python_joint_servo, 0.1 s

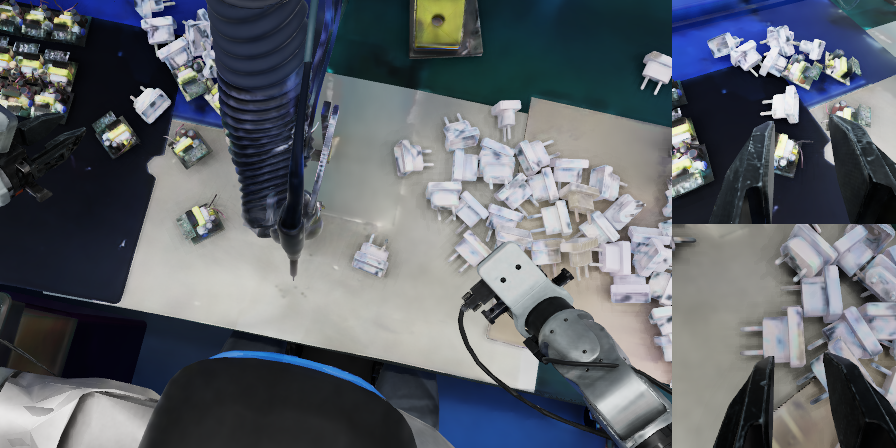R joints 2 -82 29 -33 40 18 4, 230 -171 54, 56 40 -72, 77 -59 26, 25. L joints 2 105 -51 13 -101 -35 -43, 267 339 124, 81 -38 -45, -42 -91 1, 27. Camera 100 -6 718, 20 4 -98, 21 -98 0
right.servo_j([0.041, -1.424, 0.502, -0.572, 0.699, 0.309, 0.065])
right.gripper.move(0.025)
left.servo_j([0.032, 1.830, -0.883, 0.224, -1.761, -0.612, -0.750])
left.gripper.move(0.027)

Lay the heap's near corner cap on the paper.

right.servo_j([0.041, -1.424, 0.502, -0.572, 0.698, 0.308, 0.065])
right.gripper.move(0.024)
left.servo_j([0.063, 1.844, -0.905, 0.224, -1.803, -0.654, -0.771])
left.gripper.move(0.028)
